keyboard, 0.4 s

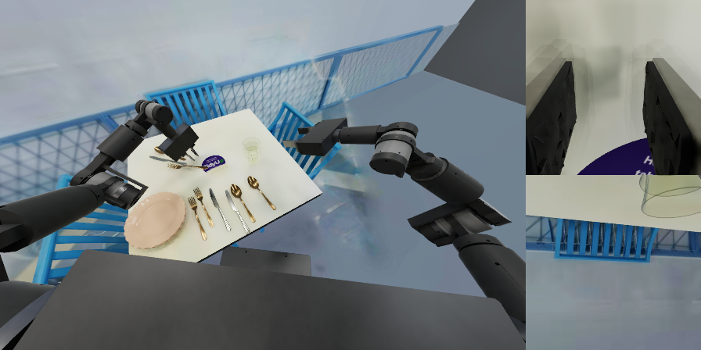R 119 378 435, -62 53 58, -68 0 -73, 86. L -362 580 518, 12 98 16, 54 -20 82, 24. Base. Head 6 54. Camera 609, 0 82 57, 100 0 0

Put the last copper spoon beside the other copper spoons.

L> a147 r9 w28 i4 q11 l1 B 0 0 0.2
